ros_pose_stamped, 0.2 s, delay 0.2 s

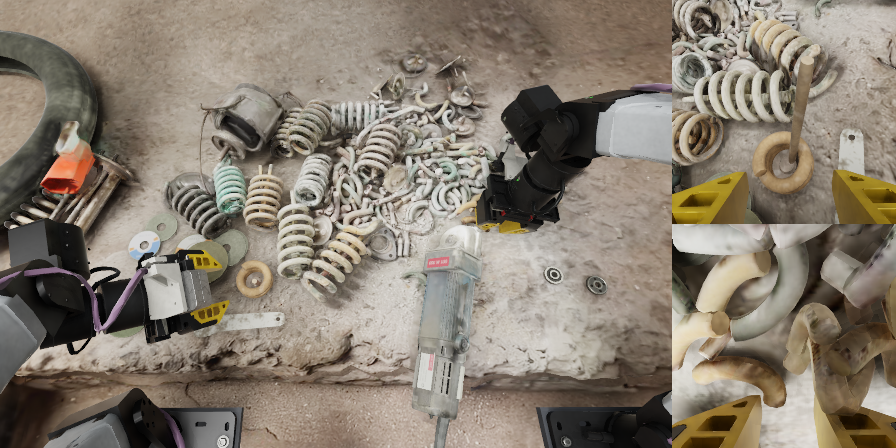R 316 -193 25, -6 13 -99, -15 -98 -12, 26. L 186 237 100, 36 -76 -54, -93 -26 -25, 44. Camera 40 77 582, 45 0 -89, 0 -100 0
right_pose: {position: {x: 0.3157, y: -0.1933, z: 0.0246}, orientation: {x: -0.995, y: 0.071, z: 0.035, w: 0.061}}
right_gripper: {position: 0.0263}
left_pose: {position: {x: 0.1861, y: 0.2372, z: 0.0998}, orientation: {x: 0.662, y: -0.576, z: 0.439, w: 0.192}}
left_gripper: {position: 0.0441}

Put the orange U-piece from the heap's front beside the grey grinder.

right_pose: {position: {x: 0.3195, y: -0.1879, z: 0.0169}, orientation: {x: -0.996, y: 0.063, z: 0.040, w: 0.056}}
right_gripper: {position: 0.0270}
left_pose: {position: {x: 0.1856, y: 0.2366, z: 0.1245}, orientation: {x: 0.648, y: -0.575, z: 0.460, w: 0.197}}
left_gripper: {position: 0.0446}
